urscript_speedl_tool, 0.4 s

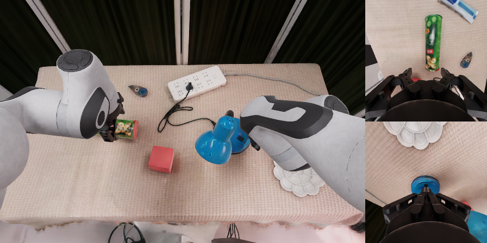R 231 743 273, -24 95 18, -60 0 -80, 1. L -212 707 300, 1 100 0, 12 0 99, 85. Camera 844, 0 91 40, 100 0 0

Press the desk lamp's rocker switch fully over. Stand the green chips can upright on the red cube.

speedl(in_tool([-0.023, 0.002, 0.037, 0.01, -0.04, 0.04]), a=5) # right
rq_move(255) # right
speedl(in_tool([0.092, 0.035, 0.031, 0.00, 0.00, 0.00]), a=5) # left
rq_move(1) # left
